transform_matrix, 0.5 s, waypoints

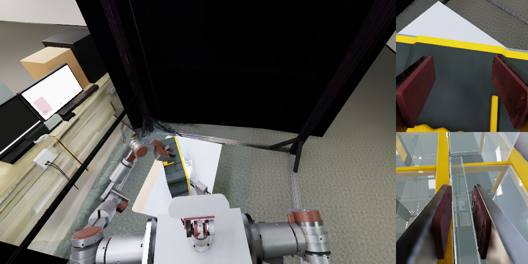R 520 57 96, 69 72 -9, -10 -3 -99, 15. L 615 166 370, 26 -63 -74, -92 -39 0, 45. Camera -121 0 1387, 67 -2 -74, -6 -100 -3
right matrix: 0.715 -0.102 0.692 0.520 -0.698 -0.031 0.716 0.057 -0.052 -0.994 -0.093 0.096; gripper: 0.015
left matrix: 0.283 -0.923 0.261 0.615 -0.678 -0.385 -0.626 0.166 0.678 0.000 -0.735 0.370; gripper: 0.045

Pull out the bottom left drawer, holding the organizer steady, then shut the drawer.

right matrix: 0.709 -0.101 0.698 0.515 -0.703 -0.022 0.711 0.057 -0.056 -0.995 -0.087 0.096; gripper: 0.010
left matrix: 0.282 -0.923 0.261 0.616 -0.679 -0.384 -0.626 0.166 0.678 0.000 -0.735 0.370; gripper: 0.046
